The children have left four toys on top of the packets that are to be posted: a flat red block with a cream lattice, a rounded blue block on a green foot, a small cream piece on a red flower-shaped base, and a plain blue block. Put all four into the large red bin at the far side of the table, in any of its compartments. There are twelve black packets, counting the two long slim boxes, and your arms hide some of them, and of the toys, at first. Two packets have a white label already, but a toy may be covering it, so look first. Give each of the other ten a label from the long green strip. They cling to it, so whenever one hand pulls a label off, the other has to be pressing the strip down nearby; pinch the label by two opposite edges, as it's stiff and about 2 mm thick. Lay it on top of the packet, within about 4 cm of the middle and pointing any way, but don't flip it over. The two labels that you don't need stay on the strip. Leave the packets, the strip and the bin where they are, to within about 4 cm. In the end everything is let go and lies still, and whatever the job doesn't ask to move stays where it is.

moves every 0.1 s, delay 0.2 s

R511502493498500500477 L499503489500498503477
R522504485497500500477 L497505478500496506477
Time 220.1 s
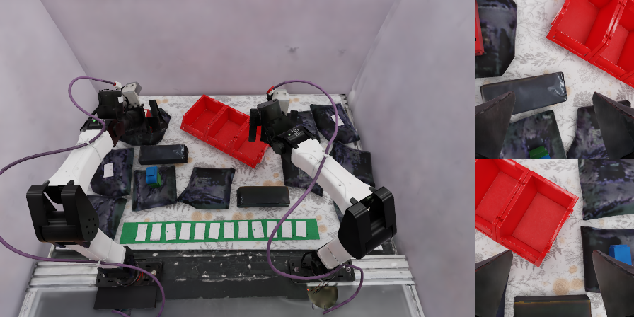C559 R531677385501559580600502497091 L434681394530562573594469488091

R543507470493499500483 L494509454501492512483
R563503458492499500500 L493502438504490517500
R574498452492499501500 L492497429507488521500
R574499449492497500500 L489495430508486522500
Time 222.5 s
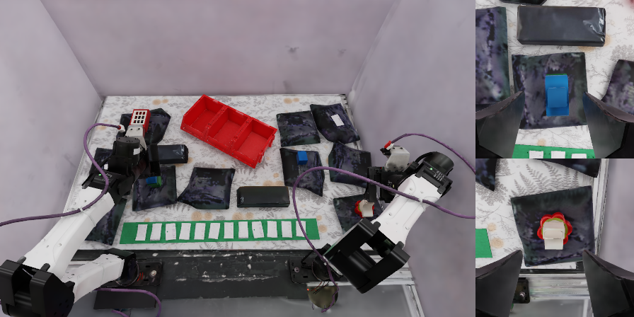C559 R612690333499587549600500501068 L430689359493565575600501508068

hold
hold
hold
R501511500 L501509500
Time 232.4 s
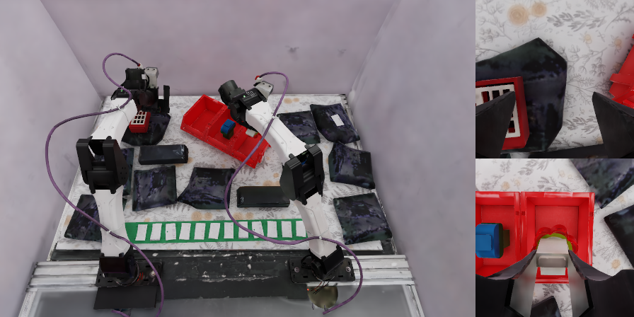C559 R521689403537572559585500448031 L418700435504569572600500494090

R501503499 L471508499495497500500
R500503499 L486499497497500500500
R499503499 L498494496
L500493496
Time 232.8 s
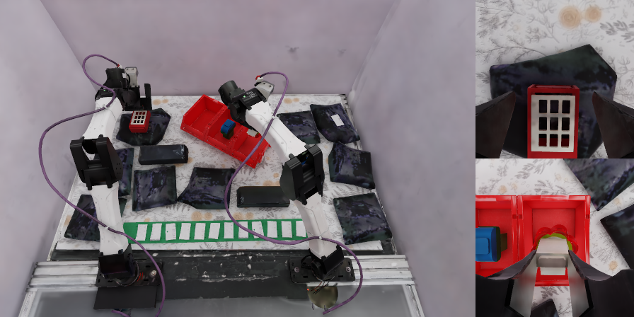C559 R522689403538571559585499447031 L404704437498571570600500502090

L500493496
L500493497
L499493497
L499493499
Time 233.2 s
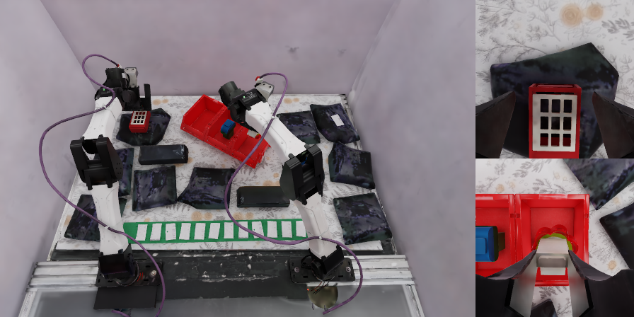C559 R522689402539571559585498447031 L404704436499572569600500501090

L499495499
L500494500
L499495500
L499495501
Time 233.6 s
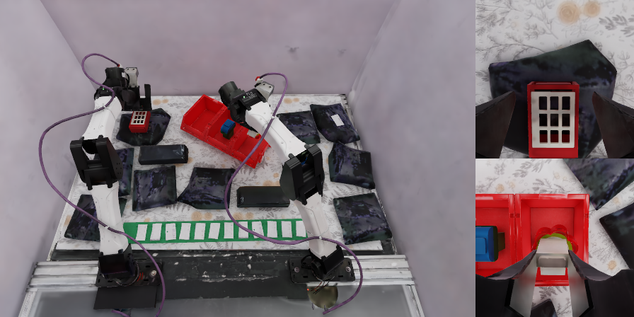C559 R522689402539571559585498447031 L405704436500573568600500500090

L499496501
L500496501
L500496501
L500496501
L499496501
L499496501
L500497500
hold
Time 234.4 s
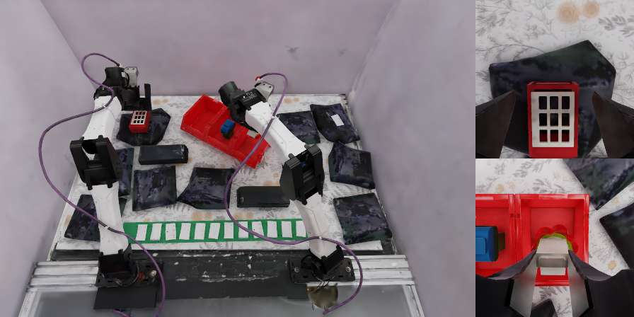C559 R522689403538571559585498447031 L405703436500573569600500500090

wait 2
R503510506 L499508497
R507521512 L500518495500498500500
R509532513 L500523495
R510536514 L500522497
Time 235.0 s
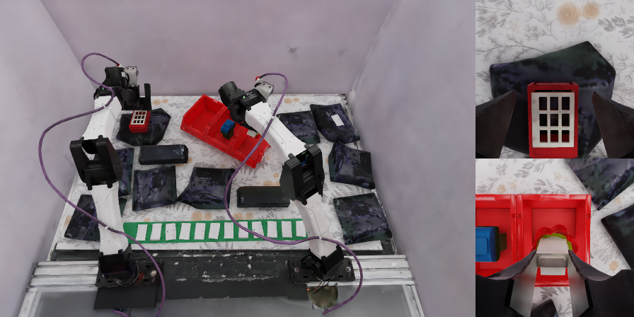C559 R522692403538571559585498447031 L405705435500573569600500500090

R508535513 L498516502502498501500
R504532511 L498513503503498501500
R500527509503500502490 L497507502503498501500
R500524508503500502490 L497505501
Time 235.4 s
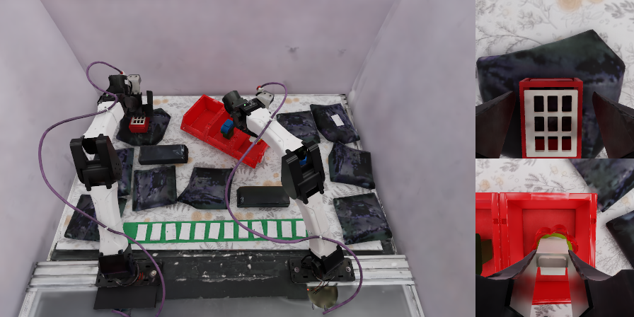C559 R524705405539573557585496447031 L405712434500574568600500500090

R500516508503500502490 L497501500502498500489
R501514507 L498497501502498500489
R502513505 L498498500501498500466
R502512505 L499498499501498500473
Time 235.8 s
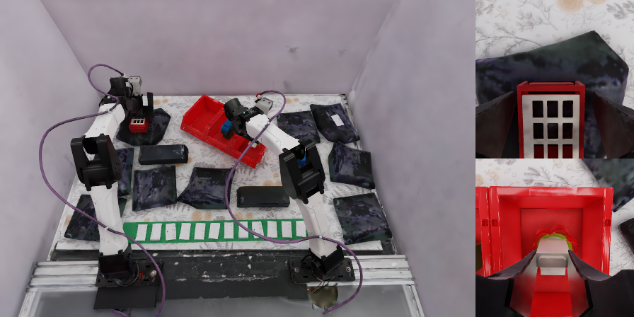C559 R524711405538572558585498447031 L405713435500573569600500500080

R503511503 L499498498500498500481
R504508503 L499499499500499500491
R504507502499500499517 L499489496500499500491
R505506501499500499517 L500480494500499500491
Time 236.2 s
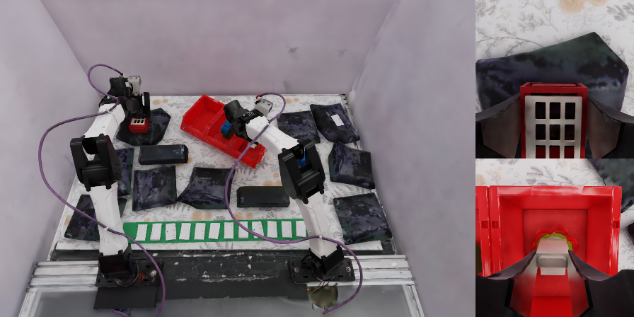C559 R523713406537572559585500447032 L405713435500572569600500500064

R505506501499500498515 L501464482
R505507500 L502451470
R505497500 L513444463502502499490
R505489500 L524443462504505498490
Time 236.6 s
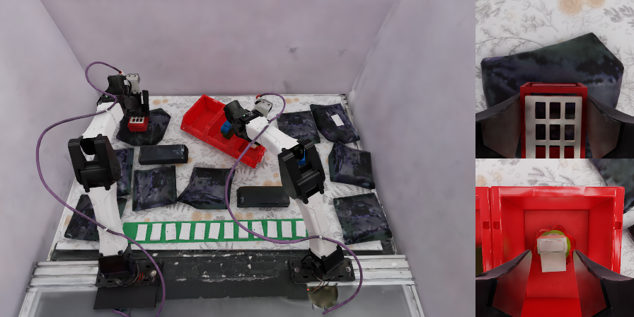C559 R523713406537571560585500447047 L405705432499572570600501500064

R504480500 L550458477510511496490
R503471500 L574475493515518494490
R501458499 L594489507519524492490
R502451496 L602493516522527491490
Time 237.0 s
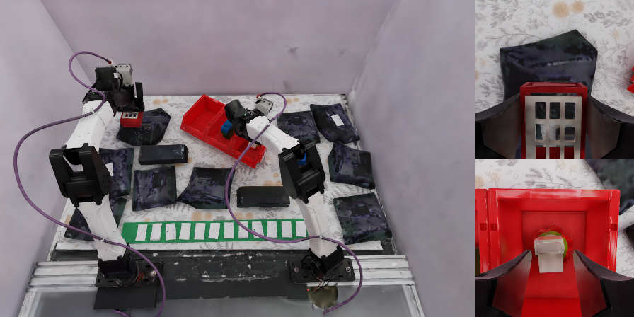C559 R524710407537571559585499447047 L413685422503563577600501495064

R513454487497497499500 L599486520524525490490
R522460480495494499500 L595475521526523490490
R544478467492486499500 L590471521528523490490
R559483460492480501500 L588476519529524490490
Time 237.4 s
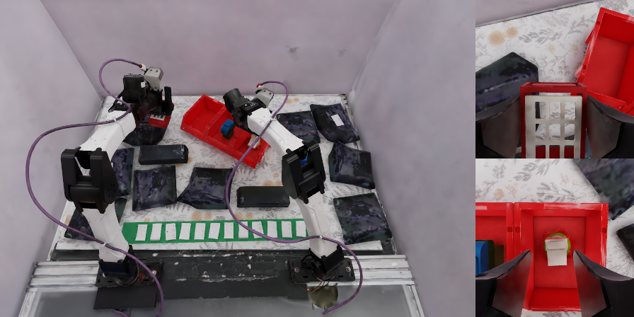C559 R524701407536572560586499449047 L443685425528549583595497470064

R567487459494474504521 L570497515523521491490
R562485469498470508521 L553518514517517493490
R554491476500467509515 L531530512508511496490
R549499477500465508500 L518531509503506499490
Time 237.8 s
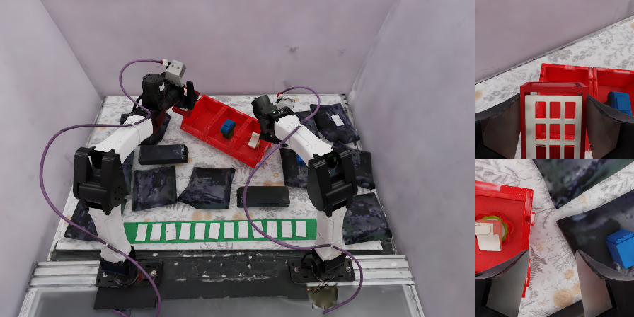C559 R549702391528580552593492463067 L465675429548522585587500451064

R535501483500468506500 L510524505500504500490
R523499488501472505500 L508517504500503500490
R504492499504479504500 L508519503499503500490
R494489503505485503500 L508521502498503500490
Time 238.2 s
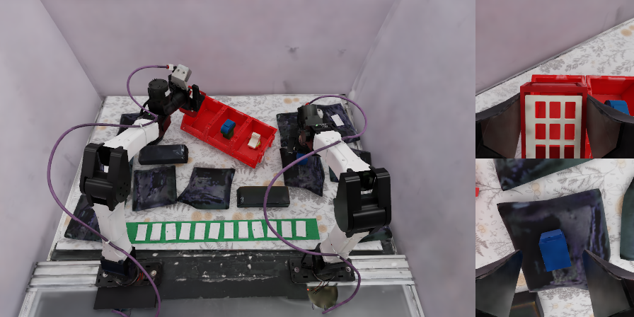C559 R568706382511585551599496485068 L467678431551518584586501448064

R489486505506490503500 L507521502498503500490
R492486505506494502500 L506520501497502501490
R493486504506496502500 L504514500
R494486504505497502500 L502504499
